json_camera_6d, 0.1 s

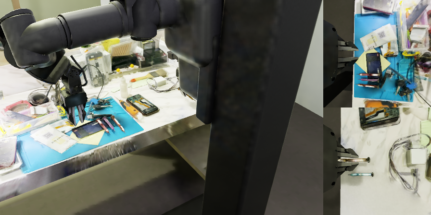R 110 -70 1479, 0 84 54, 85 -29 45, 15. L -311 44 1204, -1 84 55, 85 -28 44, 21. Camera 807, 0 -83 -55
{"right": {"position": [0.110, -0.070, 1.479], "rotation": [-0.534, -0.455, 0.712, 0.845, -0.290, 0.449], "gripper": 0.015}, "left": {"position": [-0.311, 0.044, 1.204], "rotation": [-0.527, -0.469, 0.709, 0.850, -0.284, 0.444], "gripper": 0.021}}

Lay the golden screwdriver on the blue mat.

{"right": {"position": [0.055, -0.059, 1.446], "rotation": [-0.534, -0.464, 0.707, 0.844, -0.237, 0.481], "gripper": 0.000}, "left": {"position": [-0.311, 0.044, 1.204], "rotation": [-0.527, -0.468, 0.709, 0.850, -0.283, 0.445], "gripper": 0.021}}
